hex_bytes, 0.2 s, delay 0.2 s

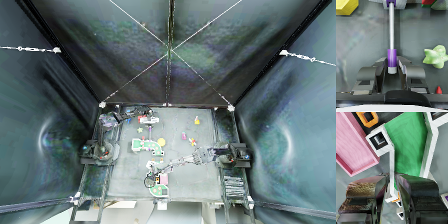R -39 1176 128, 4 99 12, -89 -2 45, 6. L -122 1200 444, 2 95 -30, -100 1 -2, 15. Camera 1226, 2 90 45, 100 -2 0

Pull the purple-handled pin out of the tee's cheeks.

800800800800800800FFF7B58027EF800800800FFF
